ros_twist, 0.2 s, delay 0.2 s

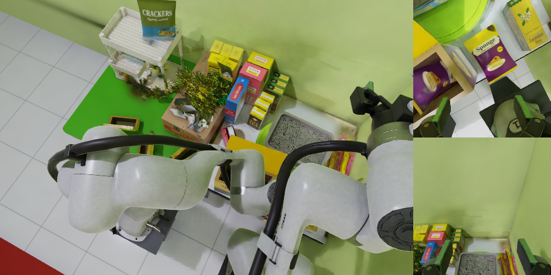R 370 -290 741, 91 0 -42, 0 -100 0, 91. L 201 -229 210, 19 -12 -97, -47 -88 2, 91. Camera -68 -78 1239, 35 17 -92, 43 -90 0

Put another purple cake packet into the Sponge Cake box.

right_twist: {linear: {x: 0.000, y: 0.000, z: 0.000}, angular: {x: 0.00, y: 0.00, z: 0.00}}
right_gripper: {position: 0.091}
left_twist: {linear: {x: -0.031, y: -0.076, z: -0.040}, angular: {x: 0.05, y: 0.03, z: 0.70}}
left_gripper: {position: 0.091}
